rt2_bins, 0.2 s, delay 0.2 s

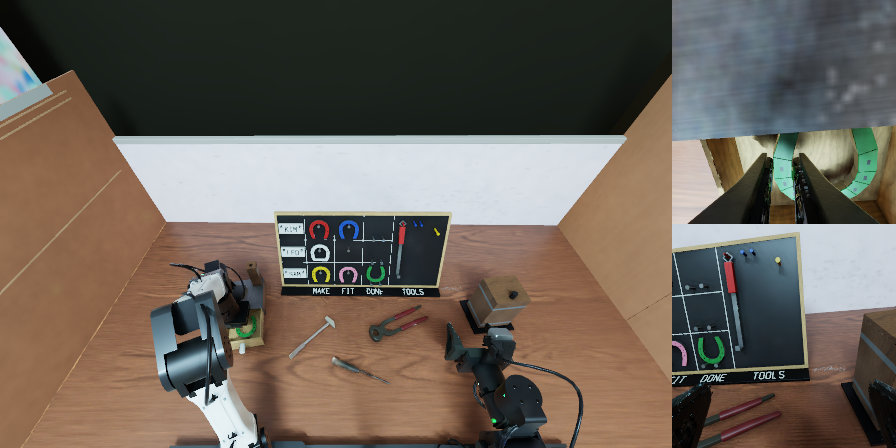R 244 -239 188, 100 5 -9, 4 -99 -10, 94. L 316 387 35, 3 1 -100, 7 -100 -1, 11. Camera -44 65 849, 69 3 -72, 2 -100 -2

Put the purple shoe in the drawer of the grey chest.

0 128 128 128 128 128 128 0 128 128 128 128 127 128 255
